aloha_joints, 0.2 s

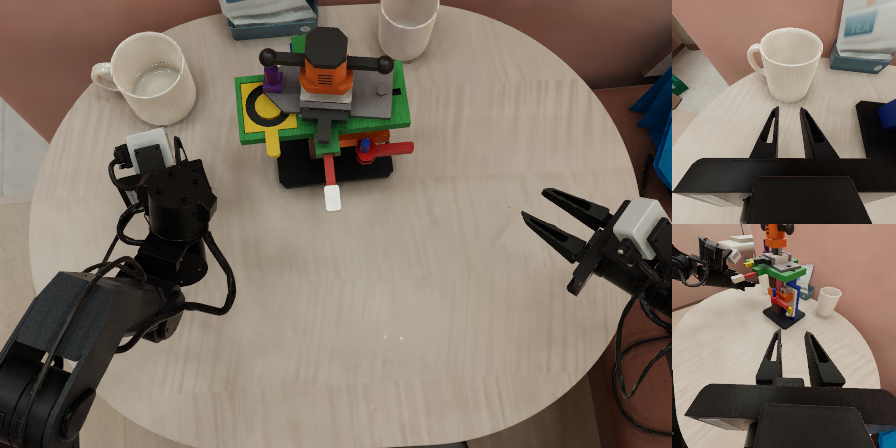R joints -2 103 -21 -68 48 -13, 359 -208 175, 65 73 -20, 75 -67 -1, 27. L joints -22 128 -51 -51 30 -14, 494 217 70, 89 18 -42, 20 -98 0, 28. Camera 159 26 910, 26 -1 -97, -6 -100 0
[-0.388, 2.230, -0.889, -0.882, 0.525, -0.252, 0.27, -0.037, 1.804, -0.366, -1.180, 0.846, -0.226, 0.27]

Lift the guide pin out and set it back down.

[-0.425, 2.148, -0.817, -0.869, 0.558, -0.275, 0.28, -0.037, 1.804, -0.366, -1.180, 0.846, -0.226, 0.27]
